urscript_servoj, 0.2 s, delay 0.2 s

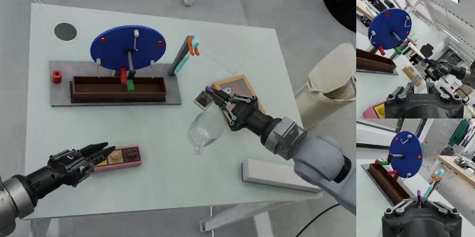R joints -24 23 -40 108 40 -10 3, 562 -173 171, 76 50 -42, 65 -64 41, 7. L joints 52 -23 30 -101 -94 -7 32, 430 81 150, 50 -86 -9, -58 -41 71, 27. Camera 161 195 880, 40 -33 -86, -13 -94 31
servoj([-0.4206, 0.3962, -0.7050, 1.8900, 0.6933, -0.1708, 0.0469]) # right
rq_move(238) # right
servoj([0.9055, -0.4066, 0.5230, -1.7545, -1.6414, -0.1180, 0.5667]) # left
rq_move(186) # left

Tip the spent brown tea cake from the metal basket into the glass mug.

servoj([-0.3441, 0.2687, -0.7655, 1.9439, 0.2846, -0.1552, -0.1551]) # right
rq_move(255) # right
